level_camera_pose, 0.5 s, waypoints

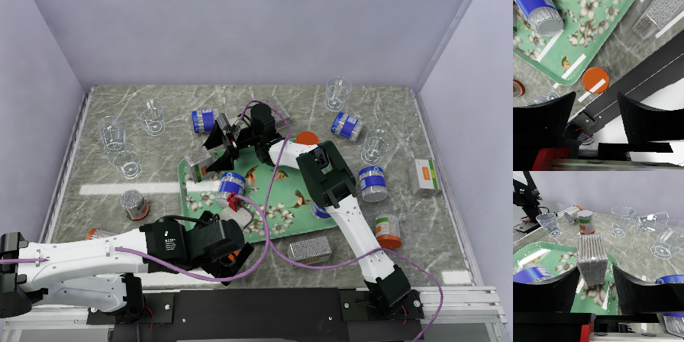R -131 897 578, -91 0 -41, -40 -2 91, 65. L -68 838 272, 35 84 42, 76 0 -64, 84. Camera 962, 2 86 51, 100 -2 0
R467724394409500459460498591065 L483709318535584542576500436084

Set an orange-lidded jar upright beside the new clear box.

R468726394409501459459501591005 L485711322539578550579500439085
